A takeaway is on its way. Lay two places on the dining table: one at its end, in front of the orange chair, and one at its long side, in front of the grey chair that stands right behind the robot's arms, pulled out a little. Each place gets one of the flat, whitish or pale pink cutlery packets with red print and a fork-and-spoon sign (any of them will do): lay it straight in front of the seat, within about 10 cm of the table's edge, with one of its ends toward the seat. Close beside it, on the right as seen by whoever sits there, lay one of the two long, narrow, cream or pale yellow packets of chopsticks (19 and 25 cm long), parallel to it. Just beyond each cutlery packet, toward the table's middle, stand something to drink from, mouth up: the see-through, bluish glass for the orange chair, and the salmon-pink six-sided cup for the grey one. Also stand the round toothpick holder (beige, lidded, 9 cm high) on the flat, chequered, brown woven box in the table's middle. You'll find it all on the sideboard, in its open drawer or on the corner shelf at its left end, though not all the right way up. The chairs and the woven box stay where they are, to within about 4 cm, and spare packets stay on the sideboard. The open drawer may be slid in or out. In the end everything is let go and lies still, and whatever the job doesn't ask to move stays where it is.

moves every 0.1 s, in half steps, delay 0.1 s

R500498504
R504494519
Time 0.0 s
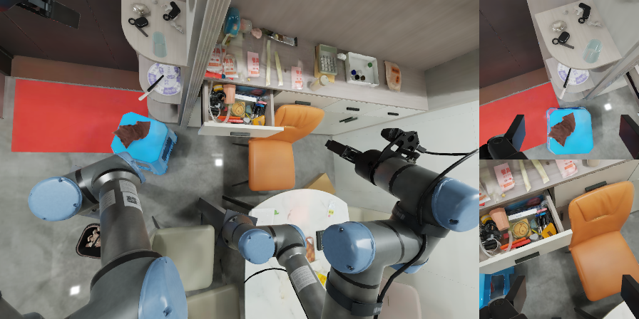C569 R622612271515588545595500468087 L446612331515587547595500469088

R510488540498502501500
R518484564496504500500
R524484586496504500500
R531486605494506501500
R540492625494506501500
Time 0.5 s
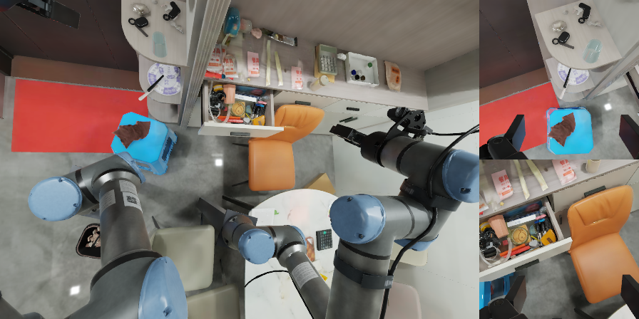C569 R625609284515589542594500467087 L446612331515587547595500469088

R550504641492508502500
R561520655494506501500
R570536663492508502500
R582554670492508502500
R591576670491508505500
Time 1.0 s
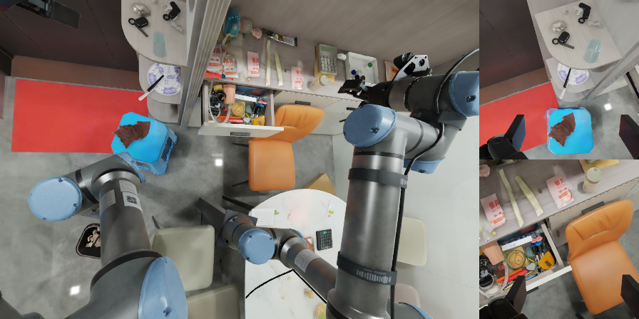C569 R636612313516592537592499462087 L446612331515587547595500469088

R601598668493508504500
R606618660493508504500
R610634648492508502500
R611648634491508505500
R610656616493508504500
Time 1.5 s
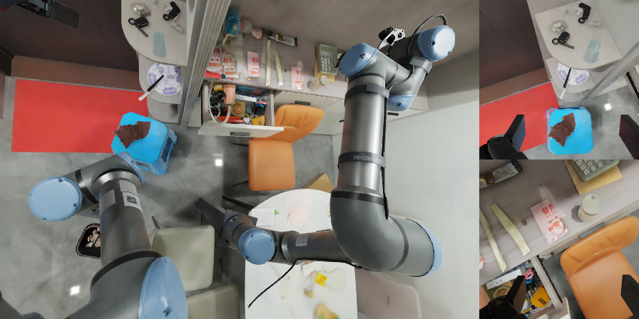C569 R658634351515594530590500456087 L446612331515587547595500469088

R605660598493508504500
R599658578495508503500
R589648563495506503500
R575636546495504503500
R560612534497504502500
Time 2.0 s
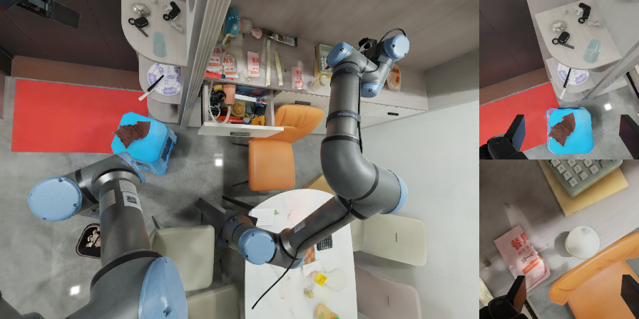C569 R681669372514596524587500451087 L446612331515587547595500469088

R544586523
R529552513
R513524506
R505506501
hold
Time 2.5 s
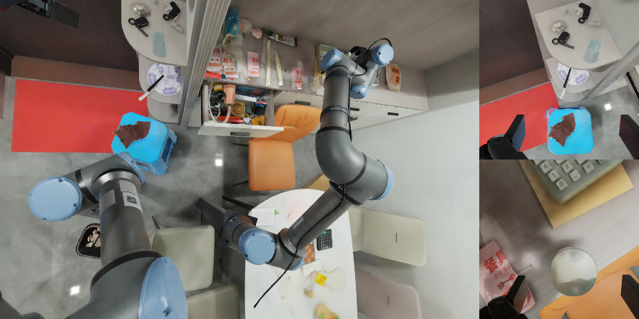C569 R690686377514596523586500449087 L446612331515587547595500469088

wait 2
R501514502
R501526502
R503536501
R503536501
R503530501
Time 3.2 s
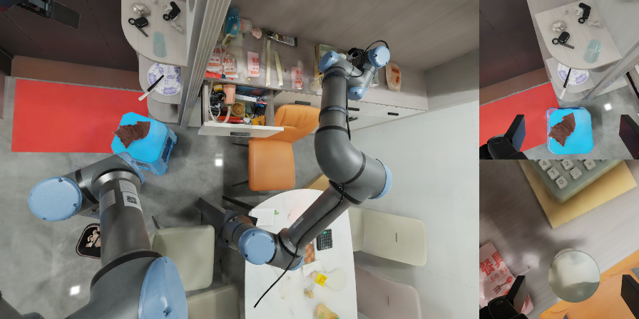C569 R691690377514596523586500449087 L446612331515587547595500469088

R501530502
R503532501
R503536501
R503534501
R503530501498502501500
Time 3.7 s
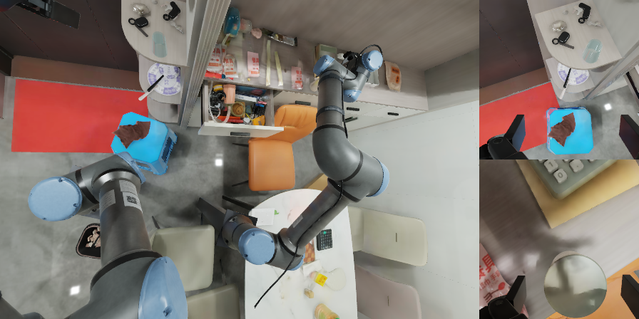C569 R691697378514596523586500449087 L446612331515587547595500469088

R502518499
R500508500
R500500500500500500460
R500500500500500500460
R500500500500500500460
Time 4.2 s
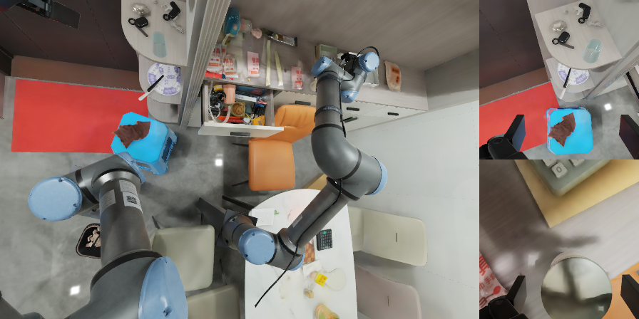C569 R692700378513597522586500448087 L446612331515587547595500469088

R500500500500500500460
R500500500500500500475
R500500500500500500479
R500502500500500500479
R500502500500500500479
R498490497
R496478493
R494468490
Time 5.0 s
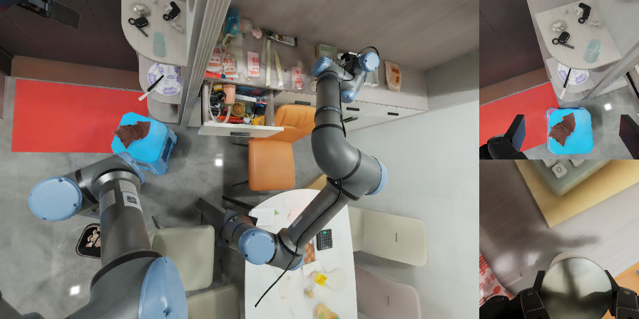C569 R691700378513597522586500448053 L446612331515587547595500469088

R494462490
R494464490
R492464491
R492466491
R492466491
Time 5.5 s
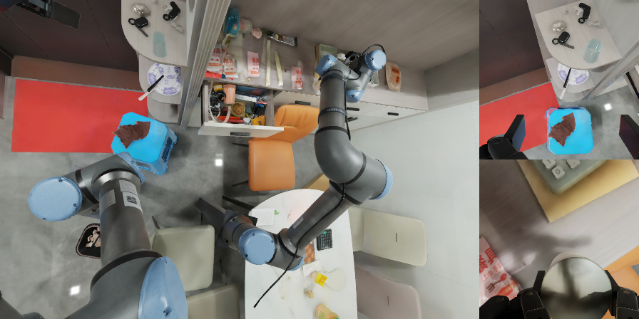C569 R690693375513597522586500448053 L446612331515587547595500469088

R494472494
R495482499
R496492500
R497494502
R498496501
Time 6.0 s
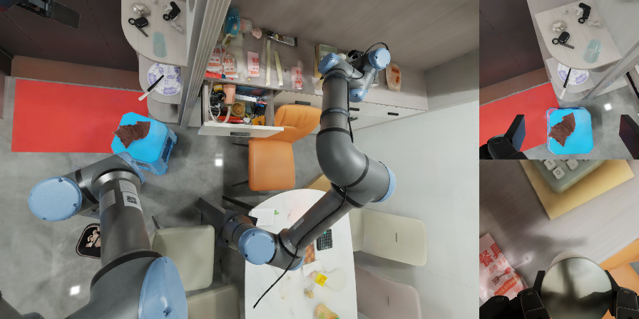C569 R690689374513597522586500448053 L446612331515587547595500469088

R498496501
R498496501
R498496501
R498496501
R498496501
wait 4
R513504490
R548514459500506500490
R600532414500514500490
R650548358500524500490
R684562305500530500490
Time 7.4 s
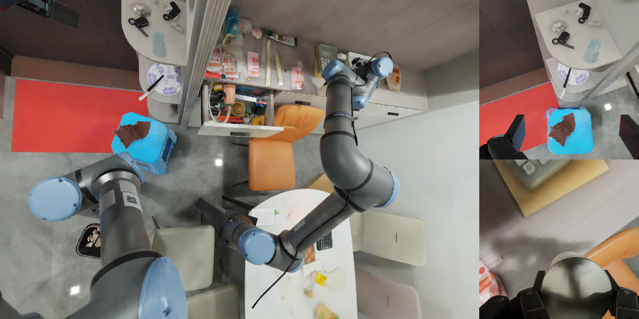C569 R700692365515597521583500444053 L446612331515587547595500469088

R702574250500536500490
R632550324500524500490
R626554294500526500490
R630564235500534500490
R615558260500530500490
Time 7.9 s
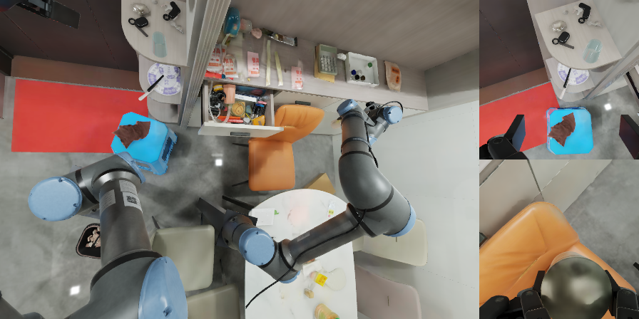C569 R735706319519597517568500427053 L446612331515587547595500469088

R592558242500532500490
R574564192500536500490
R561560221499534503490
R525552223500532500490
R496556187500538500490
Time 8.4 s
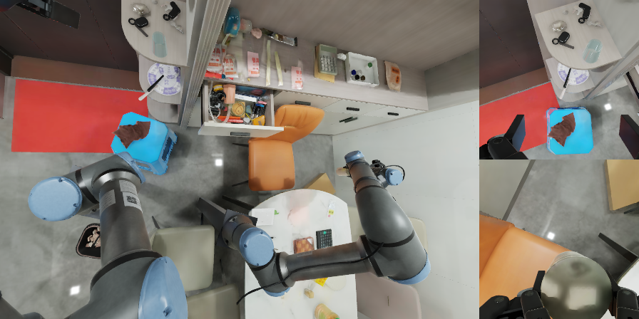C569 R755719256523597512546500411053 L446612331515587547595500469088

R491552218500534500490
R460544239500534500490
R426546227502536499490
R431542257500532500490
R416532291500528500490
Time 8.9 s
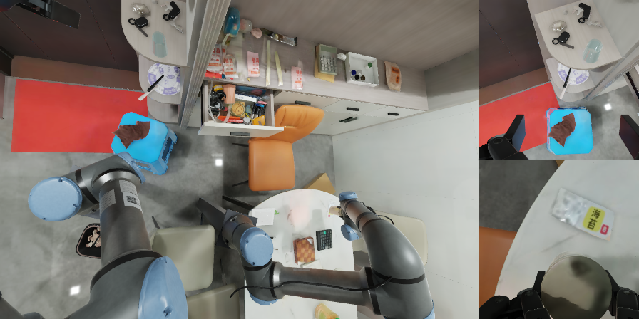C569 R748730196525597505521500402053 L446612331515587547595500469088

R390530291500530500490
R399526313500526500490
R401520352500524500490
R395518365500524500490
R364522339500530500490
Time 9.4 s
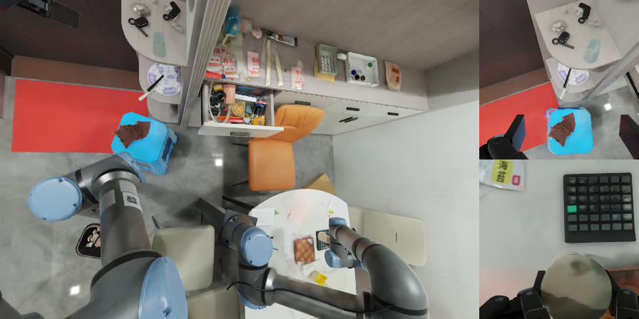C569 R725737151526597499499500400053 L446612331515587547595500469088

R395514391500520500490
R434508437500512500490
R472504473
R493500492
hold
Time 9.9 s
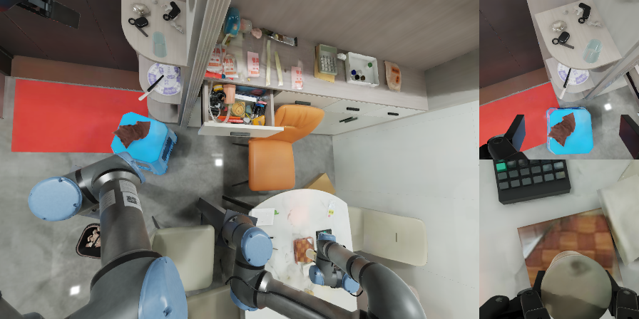C569 R708739132526597496486500401053 L446612331515587547595500469088

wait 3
R502512496
R509524495
R513532494
R512534497
R511532496
R511532496
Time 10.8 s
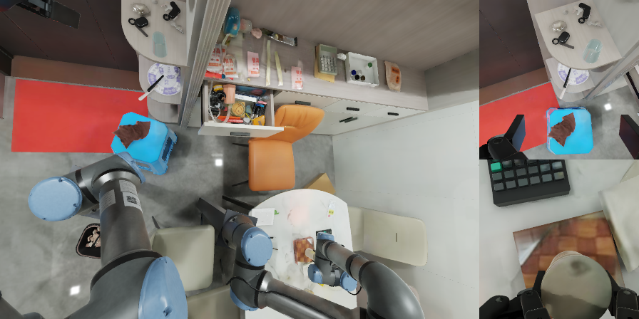C569 R709743131526597496486500401053 L446612331515587547595500469088

R507522496
R502516499
R500510500
R500512500
R500508500
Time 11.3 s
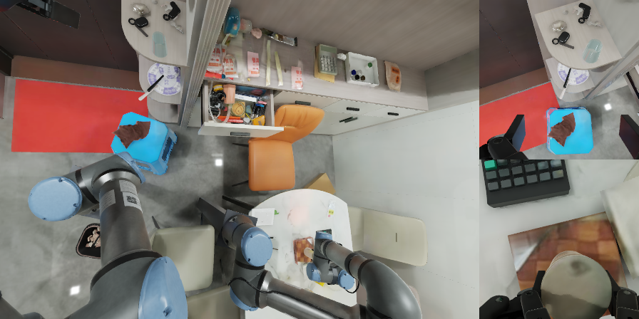C569 R711748130526597496486500401053 L446612331515587547595500469088

R498506501
R500502500500500500534
R498502501500500500534
R498502501501500502534
R498502501501500502526
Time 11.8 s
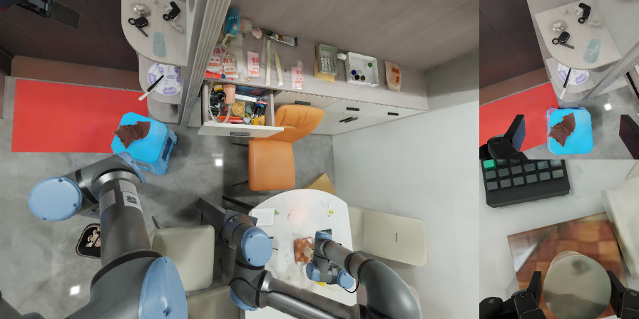C569 R711748130526597496486500401067 L446612331515587547595500469088

R500490500500500500515
R502476499
R500468500
R500468500
R498468501
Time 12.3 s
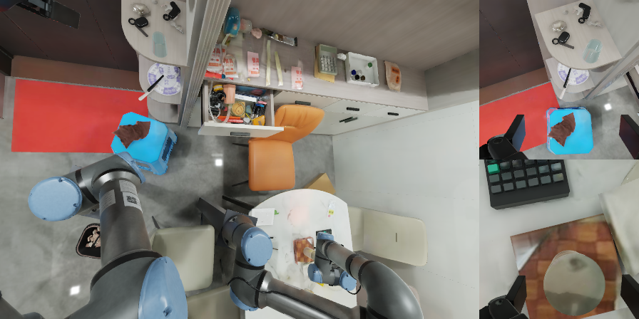C569 R711744130526597496486500401087 L446612331515587547595500469088

R500466500
R498468501
R500468500
R500478500
R500490500
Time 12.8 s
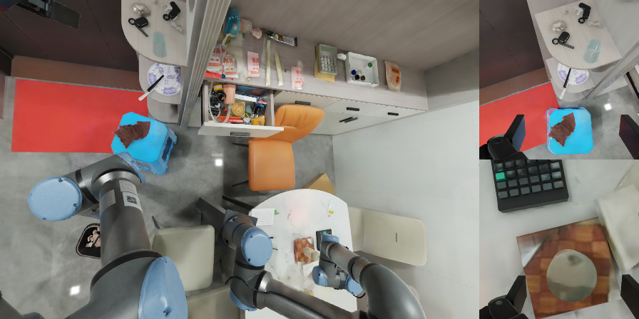C569 R711737130526597496486500401087 L446612331515587547595500469088

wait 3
R509500507500498500500
R532500530501492502500
R567498565499482503500
R600500608500474504500
R625498649499466505500
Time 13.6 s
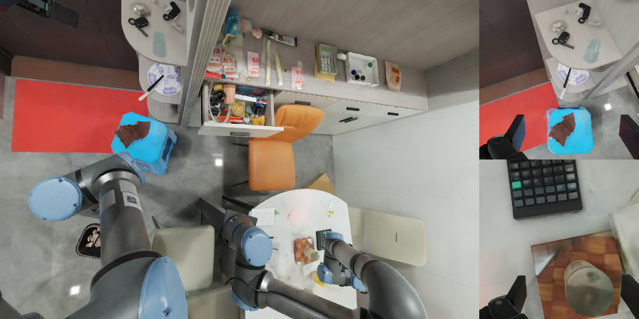C569 R719736137525597498493500400087 L446612331515587547595500469088

R640494694499458505500
R646488742499452505500
R637484786499446505500
R584490697499464505500
R566486722499462505500
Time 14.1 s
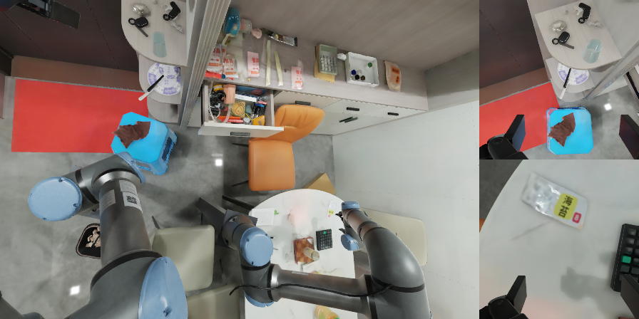C569 R749733186521598505527499404087 L446612331515587547595500469088

R553480778497454507500
R545482749498460504500
R514480760496458505500
R485472805494452506500
R487472776496456505500
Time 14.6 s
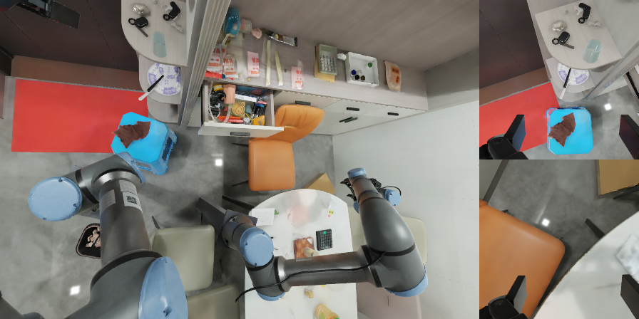C569 R758728241515598508555499417087 L446612331515587547595500469088

R450472773496458505500
R409464802496452505500
R416466772498458504500
R386470749496458505500
R346464763493454504500
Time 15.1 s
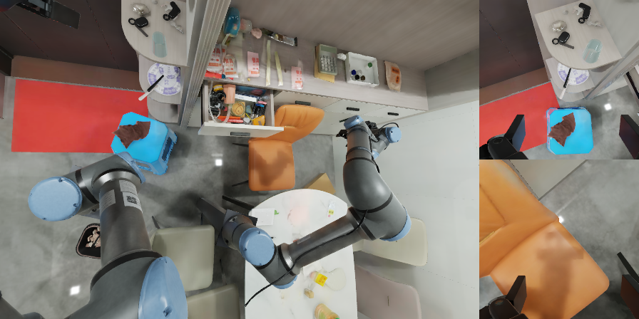C569 R745719306509599510581499441087 L446612331515587547595500469088

R362466735495460503500
R346470702495462503500
R318466701495460503500
R337468680497464502500
R336474646497468502500
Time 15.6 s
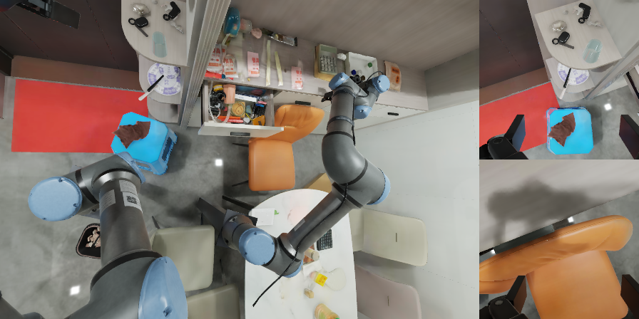C569 R708710359503600508596499471087 L446612331515587547595500469088

R327472632497468502500
R273460662497460502500
R310472619496468500500
R355482581496476500500
R411490546496484500500
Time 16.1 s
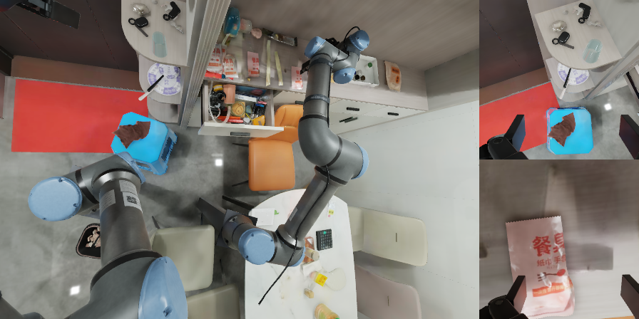C569 R668703388501600506600500495087 L446612331515587547595500469088

R461498517498494501500
R489504504
R497506499
hold
hold
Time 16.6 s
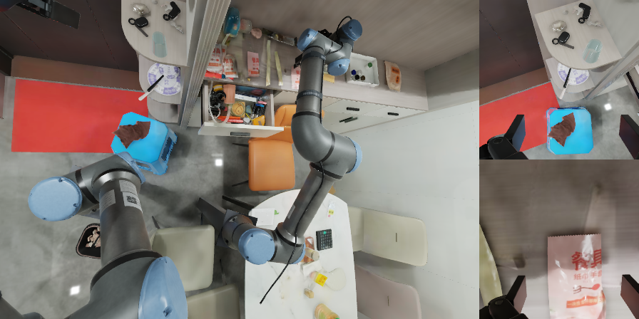C569 R661702392500600505600500500087 L446612331515587547595500469088

hold
R499512503
R502524503
R503536505
R505538504
R505538504
R507538503
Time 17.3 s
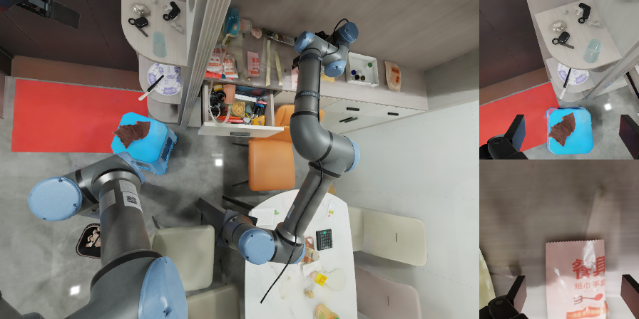C569 R661707393500600505600500500087 L446612331515587547595500469088

R507536503
R505528501
R503522501
R502518499
R503514498
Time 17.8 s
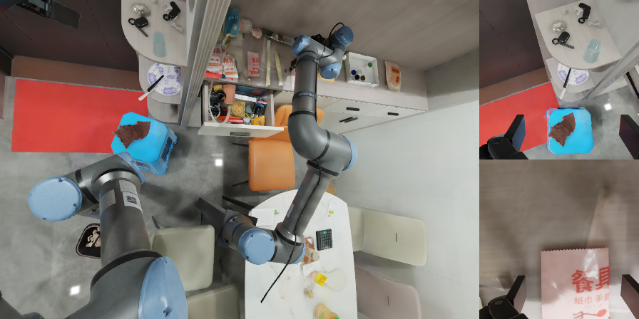C569 R661712394500600505600500500087 L446612331515587547595500469088

R503510498
R503506498
R502506499
R502504499500502500460
R502504499500502500460
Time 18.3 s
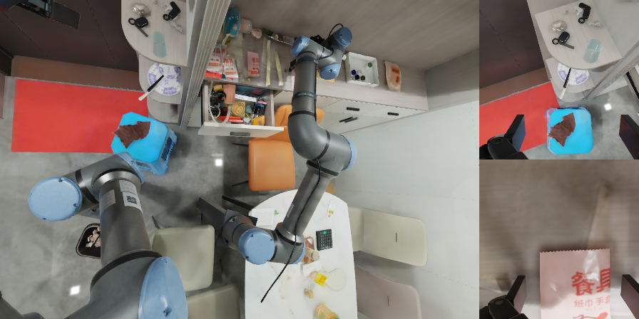C569 R662713393500600505600500500087 L446612331515587547595500469088

R502504499500500500460
R502502499500500500472
R502502499500500500478
R502502499500500500479
R502502499500500500479
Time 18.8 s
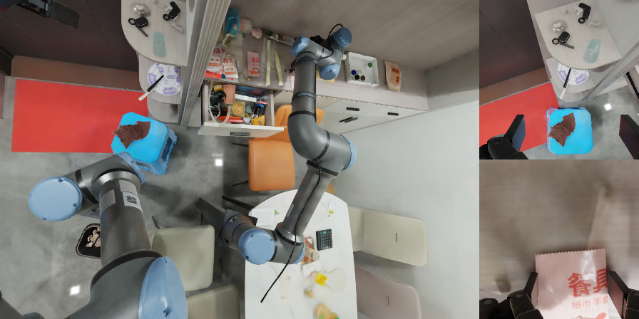C569 R662714394500600505600500500066 L446612331515587547595500469088

hold
R500490496
R499480491
R497470488
R497464488
R496464489
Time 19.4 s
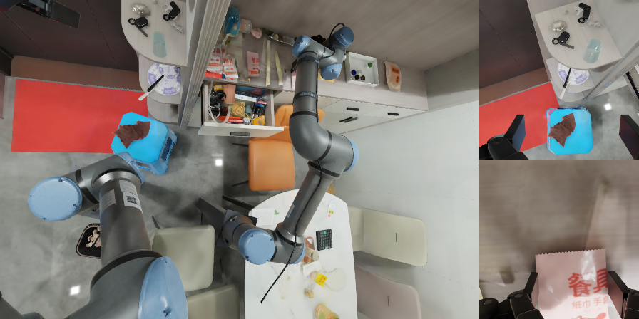C569 R661711392500600505600500500066 L446612331515587547595500469088

R496464489
R496466489
R496466489
R496474493
R496484498
